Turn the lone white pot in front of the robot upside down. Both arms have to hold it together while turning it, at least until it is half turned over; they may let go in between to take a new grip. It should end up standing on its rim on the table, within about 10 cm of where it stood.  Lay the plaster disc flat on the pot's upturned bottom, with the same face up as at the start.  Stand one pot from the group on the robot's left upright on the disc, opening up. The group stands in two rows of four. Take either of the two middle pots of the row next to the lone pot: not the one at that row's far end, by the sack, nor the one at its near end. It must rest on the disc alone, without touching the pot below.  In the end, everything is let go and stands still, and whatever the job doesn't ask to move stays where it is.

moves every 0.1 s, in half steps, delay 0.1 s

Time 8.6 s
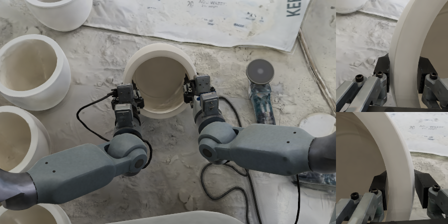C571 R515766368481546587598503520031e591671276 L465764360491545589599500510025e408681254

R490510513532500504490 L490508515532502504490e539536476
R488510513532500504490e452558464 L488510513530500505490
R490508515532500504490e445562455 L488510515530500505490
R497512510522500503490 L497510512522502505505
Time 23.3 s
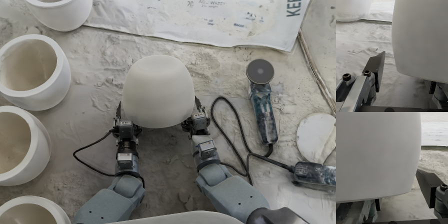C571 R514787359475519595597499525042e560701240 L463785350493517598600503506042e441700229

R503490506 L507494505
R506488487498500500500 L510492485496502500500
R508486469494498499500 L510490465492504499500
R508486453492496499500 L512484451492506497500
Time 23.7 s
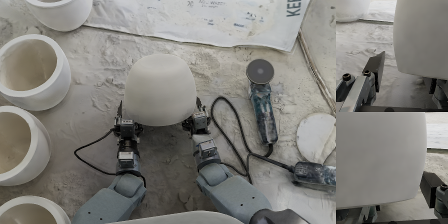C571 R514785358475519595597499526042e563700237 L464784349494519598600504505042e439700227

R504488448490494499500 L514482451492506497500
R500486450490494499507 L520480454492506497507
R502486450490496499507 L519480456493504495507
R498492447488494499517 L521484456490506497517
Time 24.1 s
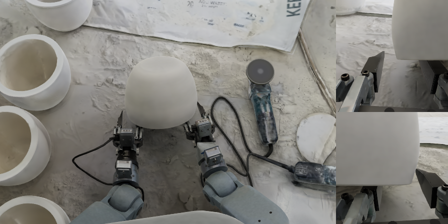C571 R516782348472527592596499529048e575698228 L466782339498527596600503501048e427701214

R494496447486492498514 L523488456488508499513
R494508451484492496516 L521502456486508498515
R491516455484492496509e523488473 L519516458482508498509e466490484
R493526459482492496506e518492480 L517526462480508500506e468490494
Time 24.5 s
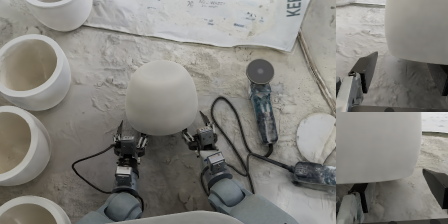C571 R516784340469537588594499533064e582695223 L469783331502536593600503497064e421700208

R500530466483492494500 L514528467482510500500
R501530472485490494500 L513530473484512500500
R497532471485488494500 L509534473484512500500
R498530470487490494495 L509530471486510500496
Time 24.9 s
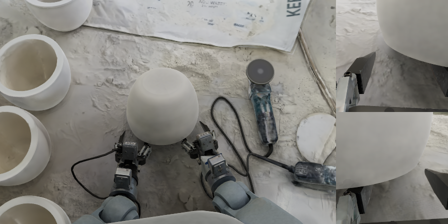C571 R516791333466549580592500539067e586694221 L471789325508548587599502490067e416698207

R497522471488492497495 L509524473488508501500
R497518471490494497492 L509518471490506501492
R502516470492494497494 L508518469492504501494
R506512468492496497491 L504514466492504501491
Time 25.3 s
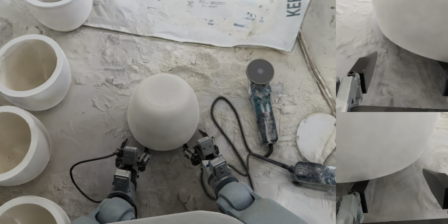C571 R517797326464557574590500544060e589692220 L472795319512556582599502485060e414697206

R510508469494498497494 L500510466492504501494
R511502471494498499492 L494504467494502499491
R511498475496500500494 L494502467494502499494
R513496479496500500492 L494502467494500499492
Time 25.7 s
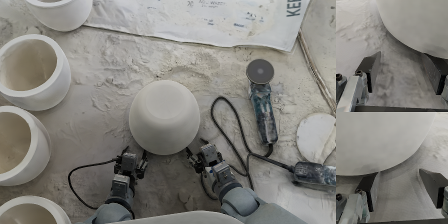C571 R520799321464561571589500545052e592691219 L471796314512559580599502483052e412696204

R510498481496500500494 L495502473496500500495
R516504480 L497502477
R510504485 L496500485
R508504487498500500495 L496500485498500500495
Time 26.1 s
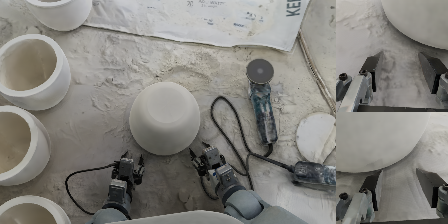C571 R522798318464562570589500546046e594689217 L469797309512561578599502483046e409695201

R510502487496500500495 L498500486496500500495
R512504483 L496502483
R512504483e504496484 L494500483
R508504485498500498500 L494502485498500502500
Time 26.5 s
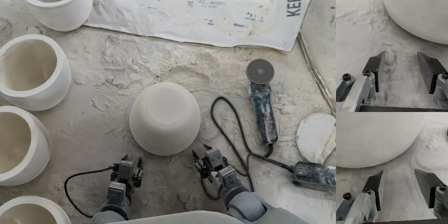C571 R524798316464563569589500546041e595688216 L469797307512562577599501483042e408694200

R505504489 L497502492
R499504494 L502498496
R499504494
R498504496
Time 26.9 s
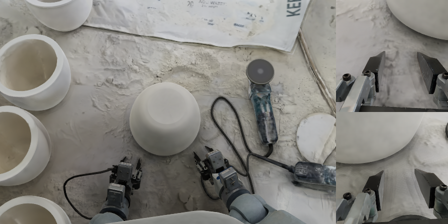C571 R524798315465563569589500546041e596688215 L468797306512563577599502483042e407694199

R500504496
R500504496
R500502496
hold
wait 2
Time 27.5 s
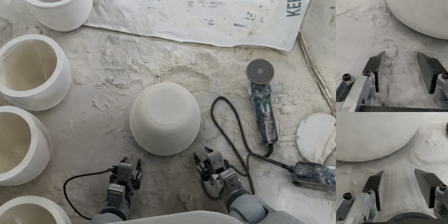C571 R524798315465564569589500545041e598686213 L468797305512563577599502483042e405693198

hold
R531470496496506500500 L480466496496500500500
R562438489492514497500 L463430490492500501500
R582420488494516497500 L454406497492500501507
R572418486494516499500 L464400498492500497507
R570440486492514499500 L466414498492500499509
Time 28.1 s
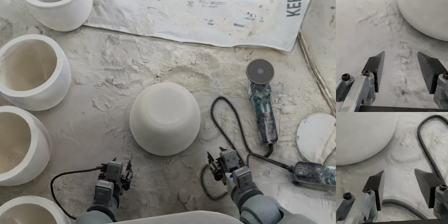C571 R539786312474568568594500535041e606678209 L459783302511569571598502482047e395686195

R564456489492512499500 L468430498492500499505
R564468489492512497500 L474440499494500499500e470470482
R568476490490514497500e525464479 L468446498492500501500e472472483
R570482488490514499500e522466480 L468448494490500501500
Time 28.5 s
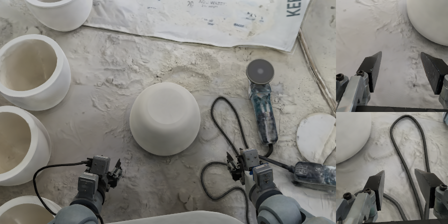C571 R552780309481573566597501526041e614669206 L453772300511574566598502482051e386679193

R572484490490514499500 L466448500492500501500
R574488491490514497500 L468450498492500501505
R573486493490514497500 L466450498490500501505
R574488491490514499500 L466450498490502501500
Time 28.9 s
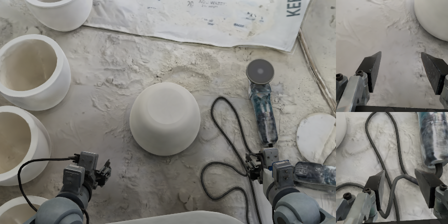C571 R565778307488577562599502517041e618663204 L447764299510579560598502481054e381674192

R574486491490514499500 L466450500492502503500
R574488489488514497500 L466450502492500503500
R572486490488514497500 L468450502492500501500e459452525
R573488495490514497507 L463450504492500501500e452442533
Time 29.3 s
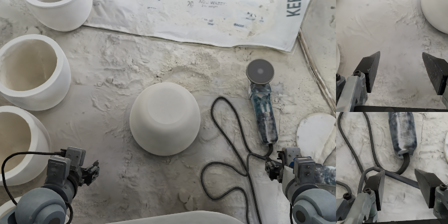C571 R579776304495582556600502506041e622656203 L440756297510584553598501480056e375666193

R575490495490514497507e511474493 L459452503490502503500
R575492495490514497506e509476493 L462456502490502503500
R577498499490514499514 L449458508492502503505
R578504503488514497513 L439464507490502503505e461428526
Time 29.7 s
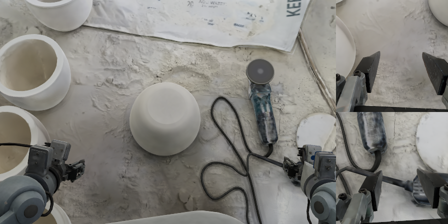C571 R595774302502587549600501494050e624651203 L431748295509589545598501479057e366654198

R578506505488514497509 L434468510490500503500e462424530
R569512512490514497523 L432480514492500503500
R562518521492512497521 L428494514492500503500
R552520522494512497516 L426500511492498503500
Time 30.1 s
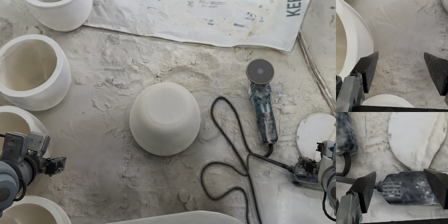C571 R609777303508590542599498485075e625651205 L418744296508592537597500478060e361643201

R531514514496508500505 L448498514496498504500
R523514509498506500523 L460500513496498502500e490474517
R521514511498504500522 L465502510496498500500e490472519
R519514508496504500517 L456502511496498504500
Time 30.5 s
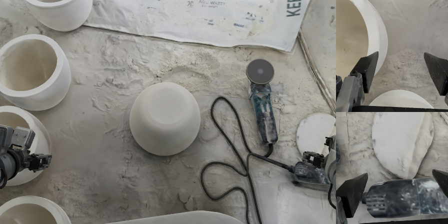C571 R614779305510591540598497481090e625653207 L411744297507594534598500478060e360638202

R515510510496504500505 L469504506
R513508508 L477502507
R511508505500504500500e506496517 L479502506498500500500
R510508503e506494519 L481500506
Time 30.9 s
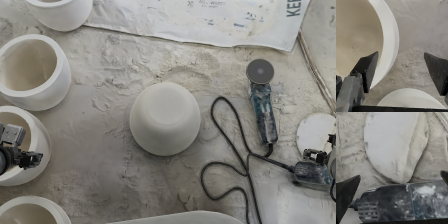C571 R617781306511592538597497478101e624655209 L405745298507595532598501478060e359635203

R511506505498502498500 L479500508
R511504507 L481502506498498502500
R509504507 L481500506e496486514
R504504502 L489498507
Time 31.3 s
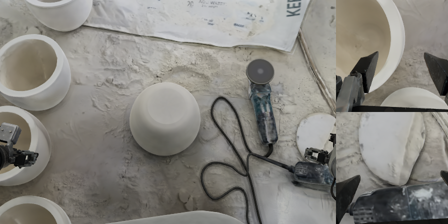C571 R619782307513592537597496477101e625655211 L402745298506595530598501478060e358634204

Re503496510 L494498503
Re503496508
hold
R502498504
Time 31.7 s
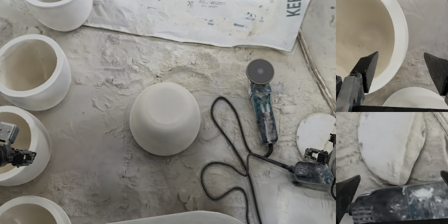C571 R619783307512592537597496477101e625654212 L401745298505595530598501479060e358632205

hold
hold
hold
hold
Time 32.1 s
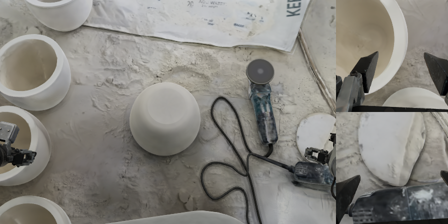C571 R619782307513592537597496477101e624656213 L401745299506595530598501479060e358632205

R497528512
R491554521498502500500
R486552516
R490544513
R497540510
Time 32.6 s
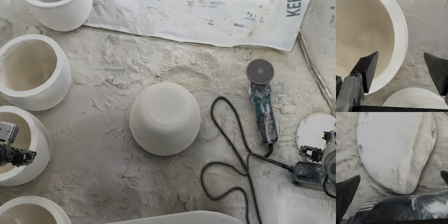C571 R618791311513592536597495476101e620663215 L401745299506595530598501479060e358632205

R496542502
R496526502
R498520502e496506514
R498520504e498506514
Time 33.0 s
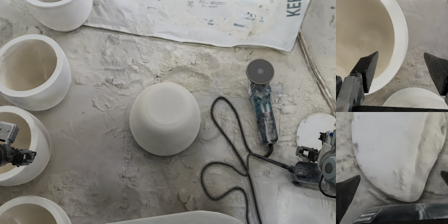C571 R617797312513592536597496476101e618667218 L401745299506595530598501479060e358632205

R500520502
R500518502
R496514502
R498512504
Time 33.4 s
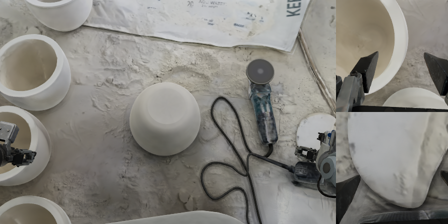C571 R618800312513592536597495476101e617668220 L401745299506595530598501479060e358632205

R499512510
R497512508
R498506504
hold
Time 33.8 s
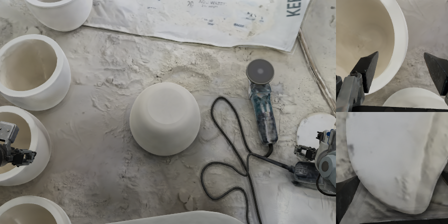C571 R618802314513592536597495476101e616670221 L401745299506595530598501479060e358632205

hold
hold
R496502500
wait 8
R498504498
R498504498
R498504498
R498504496
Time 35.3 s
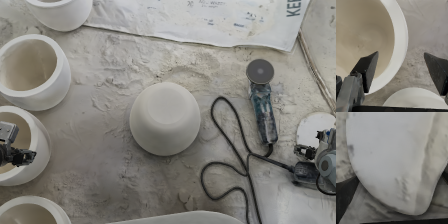C571 R618802314513592536597496476102e616670221 L401745299506595530598501479060e358632205

R498504496
R498504496
R498504496
R498504496
R498504496
R498504496
R498504496
R498504496
R499504494
R499504494
R499504494
R499502494
R499500494
R501500494500500500460
R500500496500500500460
R503502494500500500460
R503502494500500500460
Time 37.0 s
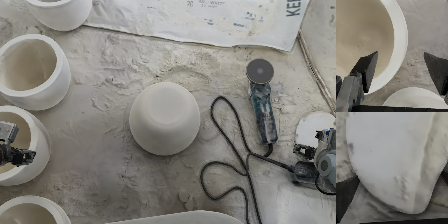C571 R617802315513592537597496476101e616670221 L401745299506595530598501479060e358632205

R503502494500500500460
R503502494
R503502494
R503502494
R502502496
R503502494
R502490496492500501490
R504478496485500504490
R506470503485500504460
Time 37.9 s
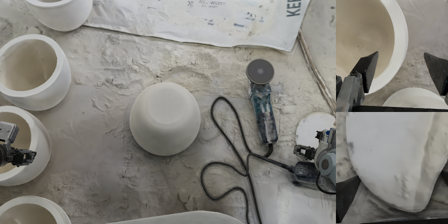C571 R617801312511595531597497476099e617669222 L401745299506595530598501479060e358632205

R509464513488500503460
R510460515488500501460e526466539
R510460517488500501490e529460546
R512462516486498500490
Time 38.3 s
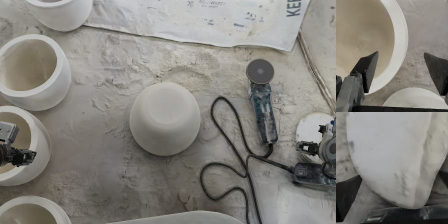C571 R617795313508598520597497476097e620665227 L401745299506595530598501479060e358632205

R507464513486498502490
R511462513488500503490
R514462514488500501490e524452553
R514464514486500500490e528430572
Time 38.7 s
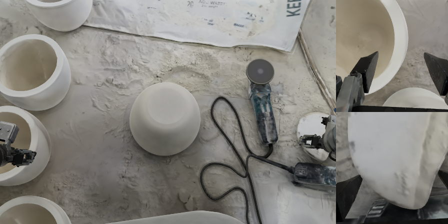C571 R615789313504599509597498476096e622659235 L401745299506595530598501479060e358632205

R519464512486498498490
R519476510492498497490
R517488506
R512494501
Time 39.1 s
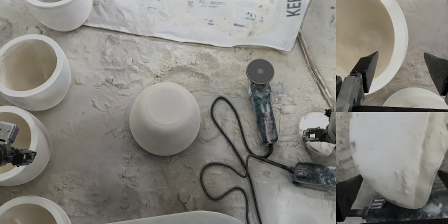C571 R617785314504600503597497478096e625651244 L401745299506595530598501479060e358632205

R510494501
R510494503
R510496503
R508496503
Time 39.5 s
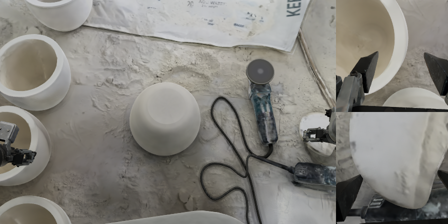C571 R617785314504600503597497478096e625651244 L401745299506595530598501479060e358632205

R506496503
R504498502
hold
R499500490
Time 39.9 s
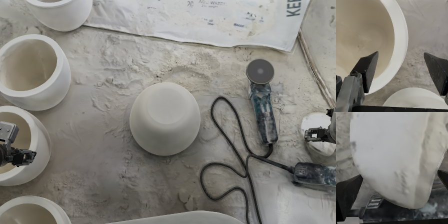C571 R618785314504600503597496477095e626650244 L401745299506595530598501479060e358632205

R496500479502496500490
R498502468
R496504465498494500490e512470501
R494504463498494502490e511470505
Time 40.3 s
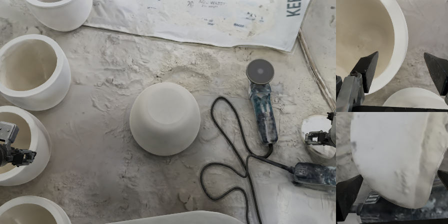C571 R618785311505600505598496479095e627647243 L401745299506595530598501479060e358632205

R494502465498494500490
R494502467498494500490
R492502465498494500490
R494502463500494502490
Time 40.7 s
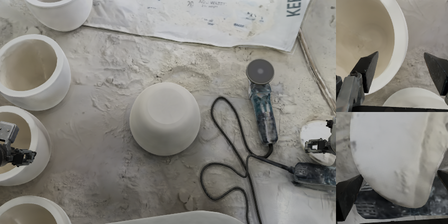C571 R617785306505600504598496483095e629643243 L401745299506595530598501479060e358632205

R494504463
R496504461498494500490
R494504463498494500490e506478503
R495504473e503482508
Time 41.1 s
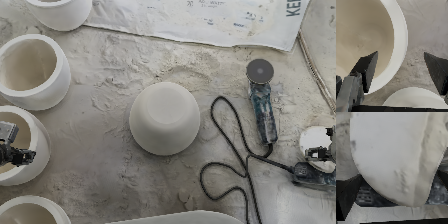C571 R617785300504600505599497486094e630640241 L401745299506595530598501479060e358632205

R497502488
R498500496498500500509
R496500496498500500509
R496486481505486491507
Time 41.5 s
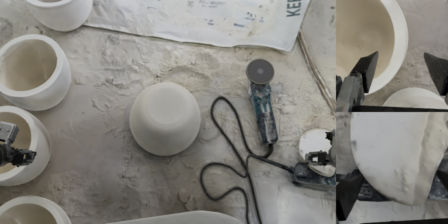C571 R617785298505600505599496487098e631636242 L401745299506595530598501479060e358632205

R496470469510474483500
R491474459510470481492
R488482462510470481491
R490488463509470479483
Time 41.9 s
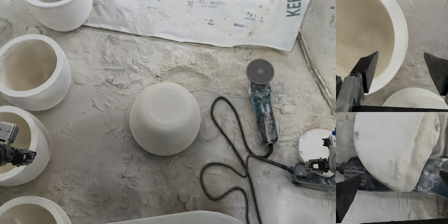C571 R617779295517597516598482505095e632632240 L401745299506595530598501479060e358632205

R494490465509470479487
R492490467511470479481
R496490467511470479487
R496492465511470479482
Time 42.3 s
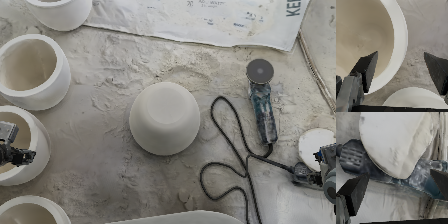C571 R617776292526592528592467521077e633630239 L401745299506595530598501479060e358632205

R498492468511472479487
R496494465508472481482
R494494467508472481487
R498498470511472479485
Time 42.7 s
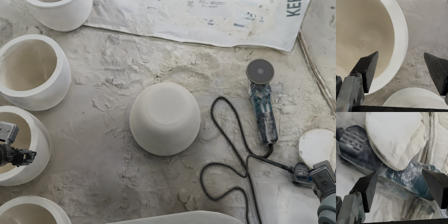C571 R618772289533583545577449537054e633632238 L401745299506595530598501479060e358632205

R493504473511470479491
R498510480509472479491
R504512486511472477495
R503512490511472477494
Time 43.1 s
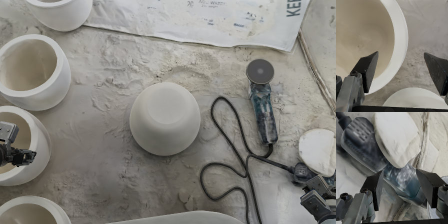C571 R616771288534573560559434546043e631638237 L401745299506595530598501479060e358632205

R503514488509472477495
R505512493511470475494
R505514491511470475500
R505516489511472477494
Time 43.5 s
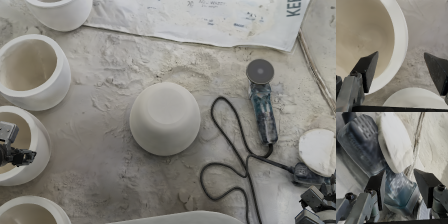C571 R616772288531561573537422550037e629645235 L401745299506595530598501479060e358632205

R505514493511472477500
R505512493511470475494
R505512493511470475500e487536476
R507512493511472475494e485536472
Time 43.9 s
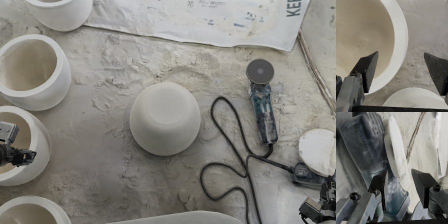C571 R614774289522550584513413548031e626652233 L401745299506595530598501479060e358632205

R509510495513472475500
R509508495508484485500
R509508493501496494500
R502502496
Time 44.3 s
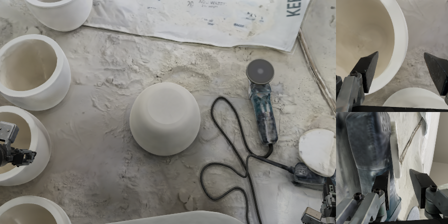C571 R615774288517543589499410544027e624657230 L401745299506595530598501479060e358632205

R498502496
R498502496
R500502496
R500502496
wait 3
